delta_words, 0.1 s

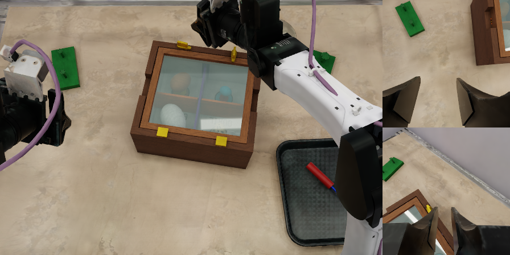R 17 654 531, -64 33 69, 73 -2 69, 21. L -271 654 308, 19 65 74, 97 0 -25, 60. Camera 855, 0 92 40, 100 0 0

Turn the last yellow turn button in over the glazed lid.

R left 27 down 4 near 10 tipnear 2 ccw 17 open 1 L right 0 tipaway 0 open 1
